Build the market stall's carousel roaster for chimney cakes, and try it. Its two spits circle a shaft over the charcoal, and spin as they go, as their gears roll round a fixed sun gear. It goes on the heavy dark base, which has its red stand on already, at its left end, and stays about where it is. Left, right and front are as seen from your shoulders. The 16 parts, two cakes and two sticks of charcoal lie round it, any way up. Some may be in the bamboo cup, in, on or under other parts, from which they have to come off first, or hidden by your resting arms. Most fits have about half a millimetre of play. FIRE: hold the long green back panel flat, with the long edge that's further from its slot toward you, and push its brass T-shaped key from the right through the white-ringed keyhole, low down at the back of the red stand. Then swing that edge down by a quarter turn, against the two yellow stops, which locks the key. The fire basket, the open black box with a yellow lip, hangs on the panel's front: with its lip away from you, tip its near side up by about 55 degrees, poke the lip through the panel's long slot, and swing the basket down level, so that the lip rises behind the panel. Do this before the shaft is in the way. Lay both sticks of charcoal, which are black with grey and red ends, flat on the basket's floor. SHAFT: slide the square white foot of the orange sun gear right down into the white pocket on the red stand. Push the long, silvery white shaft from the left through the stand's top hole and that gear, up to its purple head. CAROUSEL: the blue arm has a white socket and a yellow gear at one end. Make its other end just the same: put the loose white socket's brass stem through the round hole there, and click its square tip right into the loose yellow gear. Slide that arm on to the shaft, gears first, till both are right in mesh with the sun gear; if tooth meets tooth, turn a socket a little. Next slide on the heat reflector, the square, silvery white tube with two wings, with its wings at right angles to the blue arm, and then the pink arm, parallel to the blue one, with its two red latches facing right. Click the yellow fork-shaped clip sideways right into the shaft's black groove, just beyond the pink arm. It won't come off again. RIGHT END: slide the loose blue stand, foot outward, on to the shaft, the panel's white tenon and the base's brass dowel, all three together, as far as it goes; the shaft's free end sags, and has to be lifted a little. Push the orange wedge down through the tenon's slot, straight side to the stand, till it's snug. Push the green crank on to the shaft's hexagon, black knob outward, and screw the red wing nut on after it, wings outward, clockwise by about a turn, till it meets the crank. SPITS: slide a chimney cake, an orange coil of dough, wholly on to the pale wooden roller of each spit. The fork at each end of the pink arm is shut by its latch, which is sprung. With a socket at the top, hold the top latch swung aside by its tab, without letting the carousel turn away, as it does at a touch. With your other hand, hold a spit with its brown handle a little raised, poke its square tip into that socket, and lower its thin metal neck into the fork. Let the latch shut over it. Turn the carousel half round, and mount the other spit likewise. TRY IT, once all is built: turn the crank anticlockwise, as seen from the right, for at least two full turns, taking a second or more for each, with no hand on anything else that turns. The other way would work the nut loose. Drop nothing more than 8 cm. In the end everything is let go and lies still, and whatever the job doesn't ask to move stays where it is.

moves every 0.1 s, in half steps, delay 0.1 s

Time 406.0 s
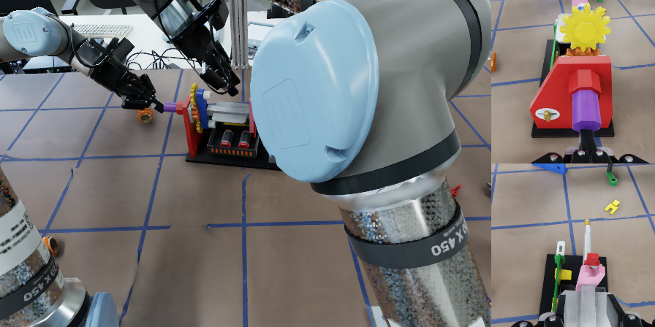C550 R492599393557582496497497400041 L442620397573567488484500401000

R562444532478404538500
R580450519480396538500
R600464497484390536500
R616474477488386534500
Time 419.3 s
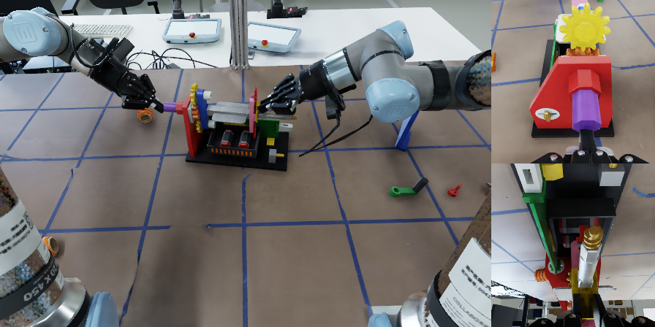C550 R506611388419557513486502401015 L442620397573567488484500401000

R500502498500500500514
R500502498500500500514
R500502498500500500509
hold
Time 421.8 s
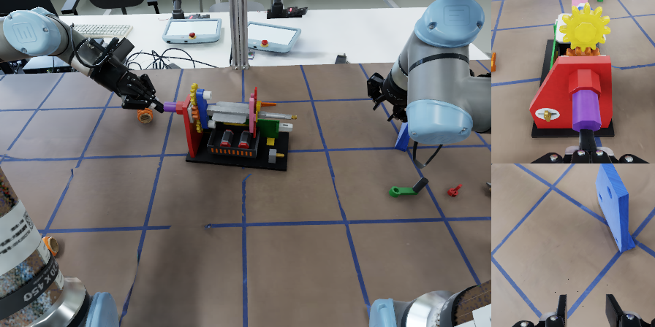C550 R585614385519585549572522434040 L442620397573567488484500401000

R614506491531472432500
R590504491524478444500
R574504493518482454500
R552502494512488468500
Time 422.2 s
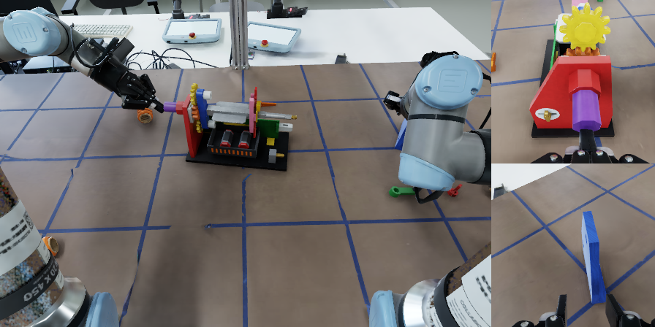C550 R599615384535569563584507446040 L442620397573567488484500401000

R534502496508492480500
R518500498504496490500
R510500498502498494500
hold
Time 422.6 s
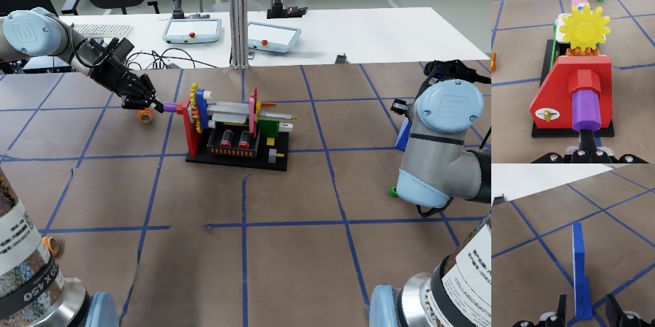C550 R604615384539562568586500450040 L442620397573567488484500401000

hold
hold
hold
hold
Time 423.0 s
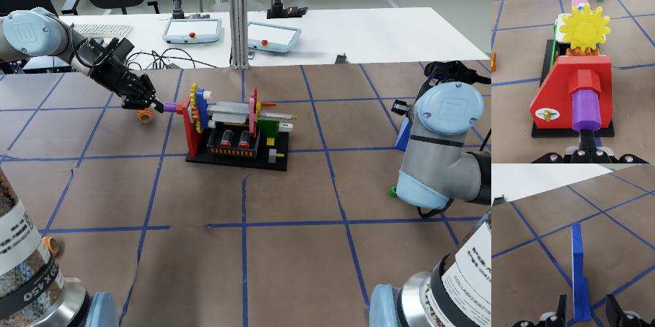C550 R605615384540562568587499450040 L442620397573567488484500401000

hold
R504510512
R510518524
R520536546500500502500
R527548564502498504500
R529552568
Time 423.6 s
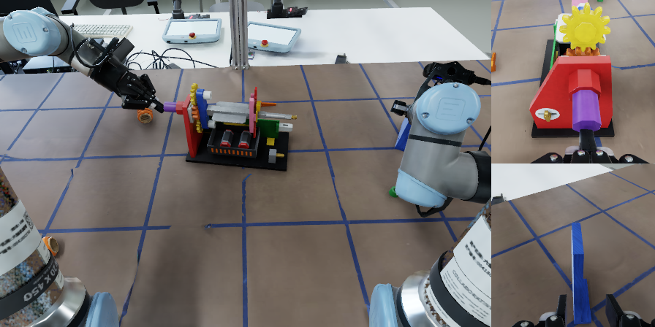C550 R606618386540562568586499450040 L442620397573567488484500401000

R531554568
R530548560
R526544554
R522538544
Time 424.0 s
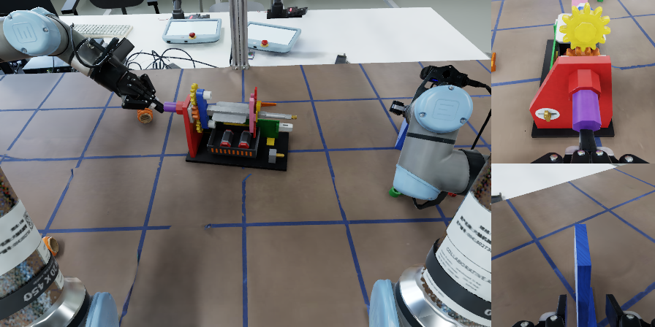C550 R609624394539562568587501450040 L442620397573567488484500401000

R518532538
R514522526
R508514518
R504506510500500500460
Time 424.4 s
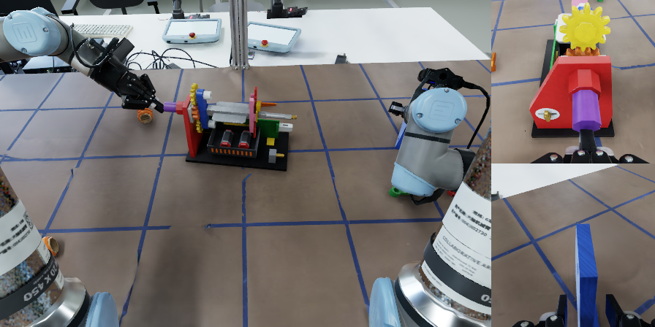C550 R612628399538562568587501450040 L442620397573567488484500401000

R502502506500500500460
R500500502500500500460
hold
R500500500500500500474
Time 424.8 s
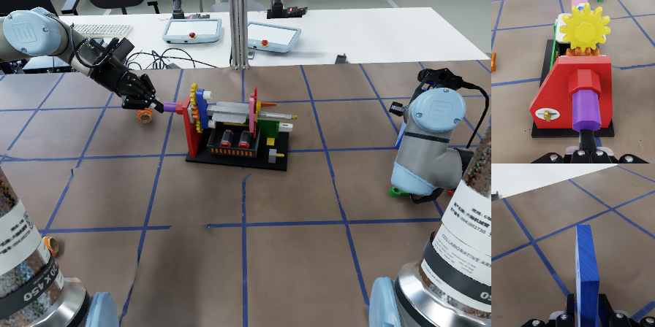C550 R612629399538562569587501450013 L442620397573567488484500401000

R500500500500500500487
R500500500500500500487
R500500500500500500487
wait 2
R500484500
R500466500
R490450498
R482438496500498500490
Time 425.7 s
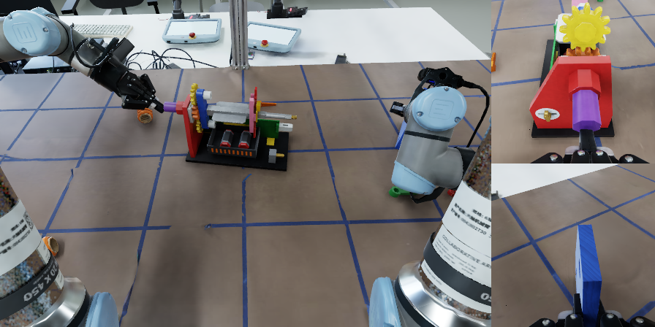C550 R612627399538562568587501450013 L442620397573567488484500401000

R446448488500494500490
R416460477500490500490
R372476465500484500490
R338488455500480500490
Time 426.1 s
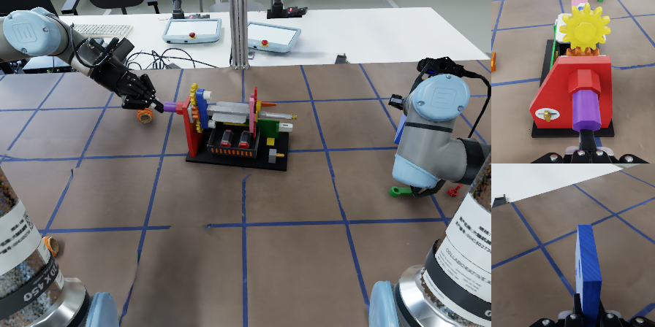C550 R605621398536562569588501453013 L442620397573567488484500401000

R314496447498478500490
R298500442498476500490
R292502440498476500490
R288502438498476498490
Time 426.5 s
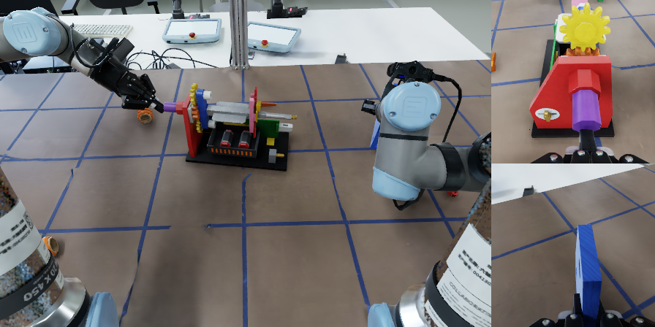C550 R586621393531563571592500460013 L442620397573567488484500401000

R288502438498474498490
R288502438500474498490
R304502444500478500490
R318504451500480500490
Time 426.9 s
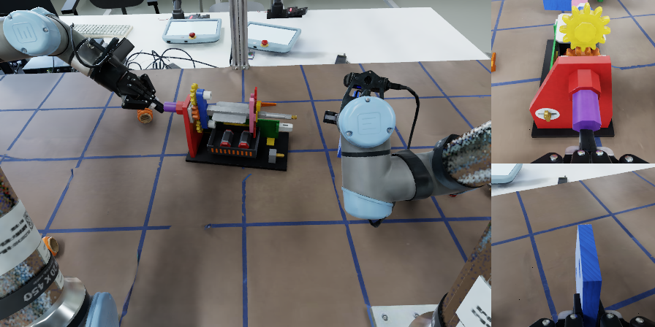C550 R560622386524563574595499470013 L442620397573567488484500401000

R344514465500488500490
R364522477
R396524487500500500490
R420526495
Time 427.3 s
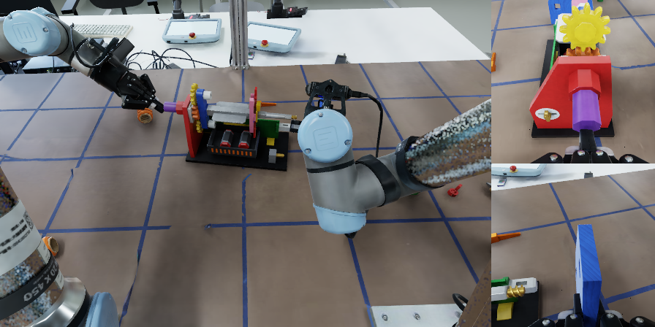C550 R541623381519564575597499476013 L442620397573567488484500401000

R448518500
R468512500
R482506500
R490502500
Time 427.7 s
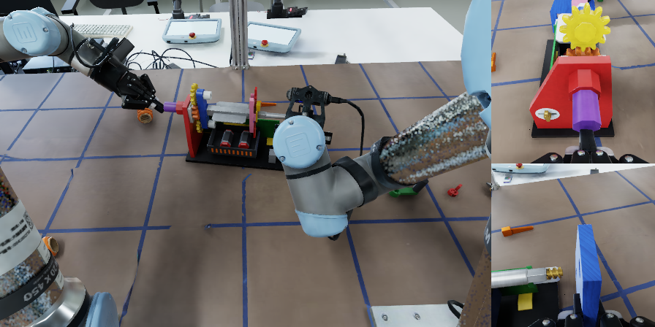C550 R533626381520564575597499475013 L442620397573567488484500401000

R496500500
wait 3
R496502502
R492502502
R488504504
R486504504
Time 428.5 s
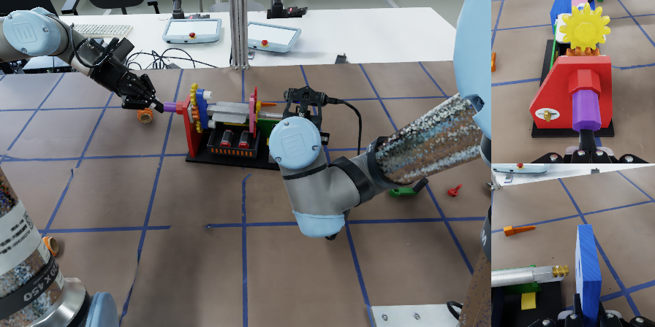C550 R532626381520563575597499475013 L442620397573567488484500401000

R490504502
R494502502
R492502500
R490500502
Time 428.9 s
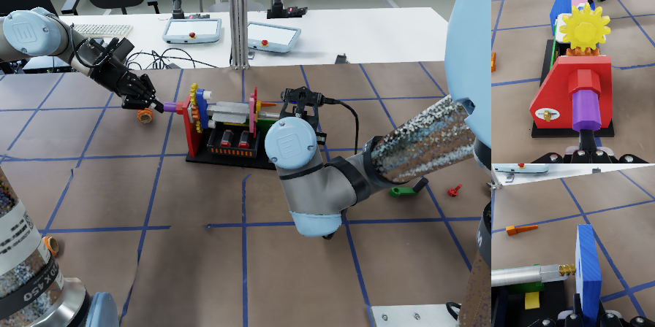C550 R531626381520563575597499475013 L442620397573567488484500401000

R486500500
R486498500
R486498498
R486496498
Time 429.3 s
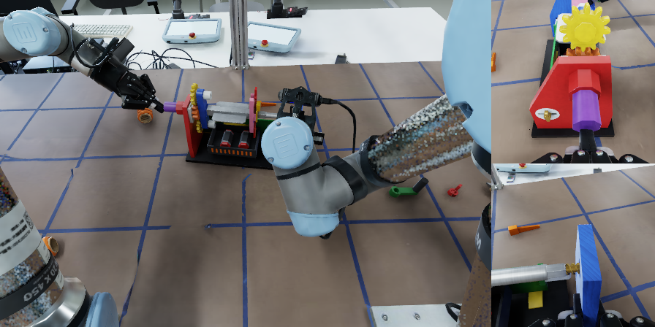C550 R529626381520563575597499475013 L442620397573567488484500401000

R486498498500498502490
R486498498500494502490
R486498500500488502490
R486498502502482502490
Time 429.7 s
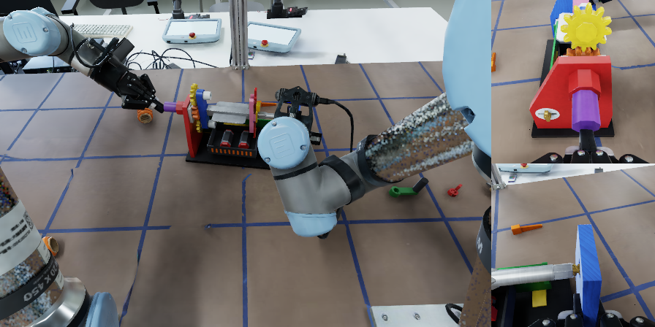C550 R528626381519564575597499476013 L442620397573567488484500401000

R488498504500482500490
R490498506500482500490
R492498506500488500490
R494498504500492500490
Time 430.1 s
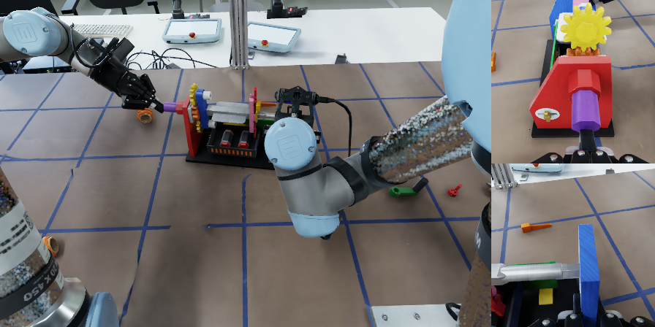C550 R526626381514563576598500482013 L442620397573567488484500401000

R496498502
hold
hold
hold
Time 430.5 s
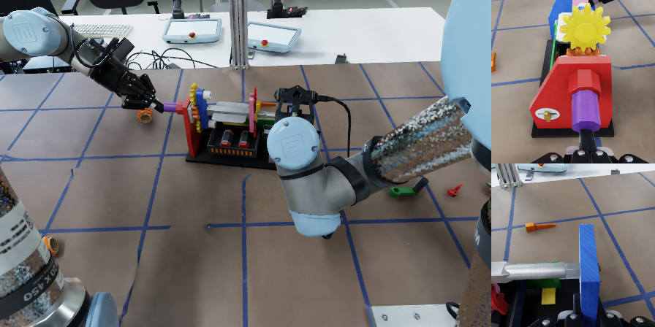C550 R526626382512563576599500485013 L442620397573567488484500401000

hold
R496498498
R494498498
R490498498
R486498500
R486498500
R486498502
R490498502
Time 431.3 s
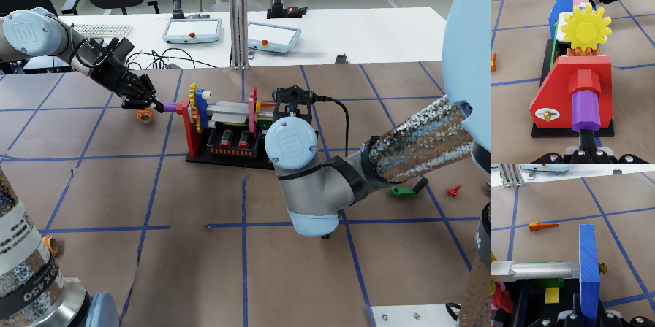C550 R524625382512563576599500485013 L442620397573567488484500401000

R492500502
R494500500
R496500500
hold
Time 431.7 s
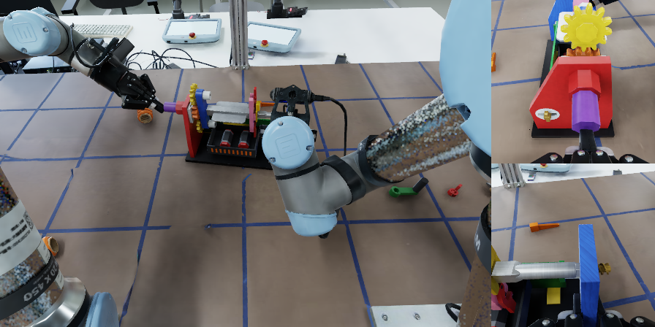C550 R523625382512563576599500485013 L442620397573567488484500401000

hold
hold
hold
R496500502
R498502504
R498502504
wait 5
R496500500500498502490
R494500500502494504490
R488500502502492506490
R484500502502492506490
R480500502500494504490
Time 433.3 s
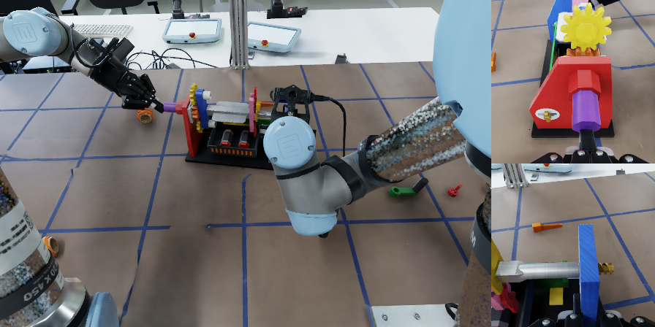C550 R523626382510563577599501487013 L442620397573567488484500401000

R478500502
R478500502
R480500502
R482500500
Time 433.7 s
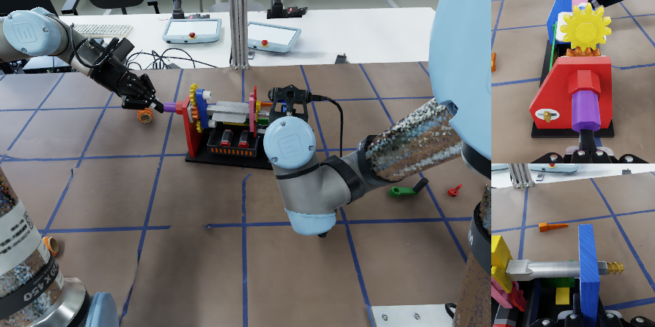C550 R521626383508563577599502488013 L442620397573567488484500401000

R490500500
R492500500
R496500498
hold
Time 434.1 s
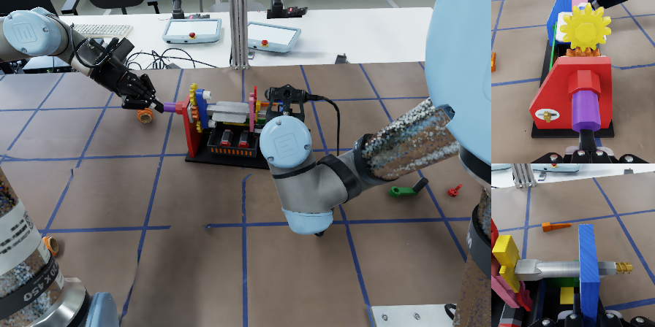C550 R519626383507563577599502489013 L442620397573567488484500401000

hold
hold
R498500498500500502514
R498500498500500502514
R498500498500500502514
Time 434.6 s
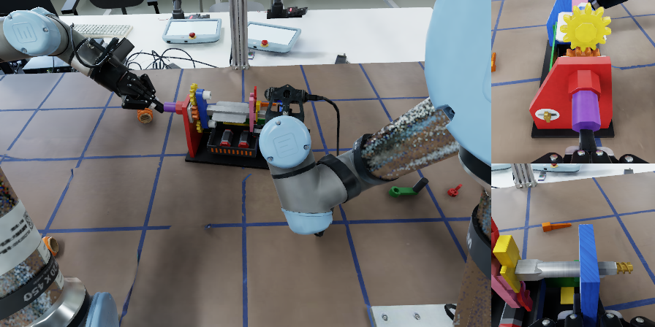C550 R519626383507563577599502488013 L442620397573567488484500401000

R498500498500500500514
R500500498500500500508
hold
R500488486
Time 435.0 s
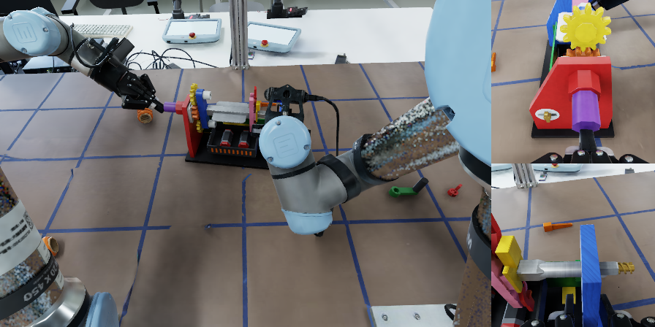C550 R519626383507563577599503489027 L442620397573567488484500401000

R498476470
R500454452500500500509
R504436438500500500509
R516420444500500500509
R528408452500500500509
